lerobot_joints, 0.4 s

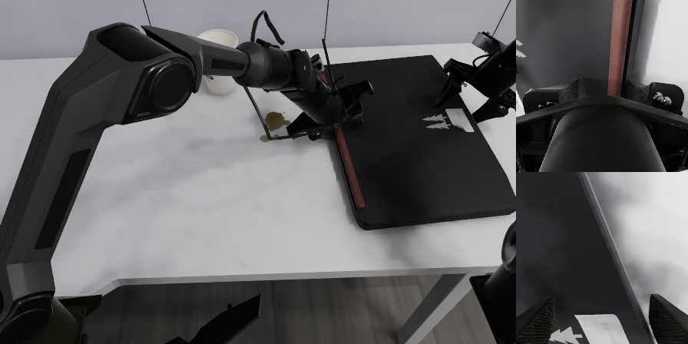R joints -25 117 -72 30 53 -23, 370 -376 34, 13 36 -92, -35 -85 -38, 69. L joints -49 136 -97 -30 22 -29, 351 -155 33, 21 -56 -80, -4 82 -58, 54. Camera -184 36 593, 62 -3 -79, -8 -100 -2
{"right_j1.pos": -25.0, "right_j2.pos": 117.2, "right_j3.pos": -72.4, "right_j4.pos": 29.7, "right_j5.pos": 52.7, "right_j6.pos": -23.1, "right_grip.pos": 69, "left_j1.pos": -49.0, "left_j2.pos": 135.9, "left_j3.pos": -97.2, "left_j4.pos": -30.1, "left_j5.pos": 22.3, "left_j6.pos": -28.8, "left_grip.pos": 54}

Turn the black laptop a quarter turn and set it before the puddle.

{"right_j1.pos": -22.9, "right_j2.pos": 116.3, "right_j3.pos": -72.1, "right_j4.pos": 31.9, "right_j5.pos": 57.1, "right_j6.pos": -21.9, "right_grip.pos": 67, "left_j1.pos": -50.2, "left_j2.pos": 134.0, "left_j3.pos": -98.0, "left_j4.pos": -30.6, "left_j5.pos": 21.0, "left_j6.pos": -29.3, "left_grip.pos": 51}
